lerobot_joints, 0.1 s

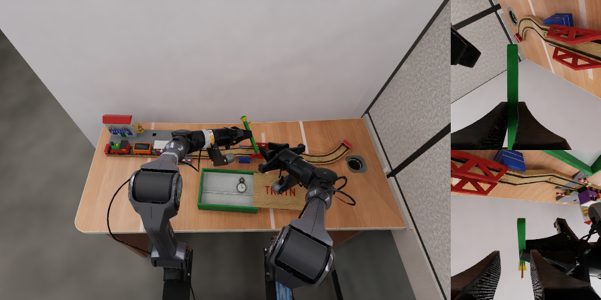R joints -31 71 -32 79 58 76, 301 -125 188, 72 53 -45, -52 84 16, 28. L joints -4 101 -54 88 -60 67, 359 -68 178, 30 -90 -31, 37 41 -83, 9. Camera -130 13 921, 50 -1 -86, -2 -100 0
{"right_j1.pos": -30.7, "right_j2.pos": 70.6, "right_j3.pos": -31.7, "right_j4.pos": 78.8, "right_j5.pos": 57.7, "right_j6.pos": 75.7, "right_grip.pos": 28, "left_j1.pos": -4.3, "left_j2.pos": 100.7, "left_j3.pos": -54.3, "left_j4.pos": 87.7, "left_j5.pos": -59.9, "left_j6.pos": 67.2, "left_grip.pos": 10}

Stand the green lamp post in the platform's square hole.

{"right_j1.pos": -30.7, "right_j2.pos": 70.6, "right_j3.pos": -31.7, "right_j4.pos": 78.8, "right_j5.pos": 57.6, "right_j6.pos": 75.8, "right_grip.pos": 28, "left_j1.pos": -4.9, "left_j2.pos": 100.5, "left_j3.pos": -55.1, "left_j4.pos": 88.0, "left_j5.pos": -59.1, "left_j6.pos": 67.6, "left_grip.pos": 0}
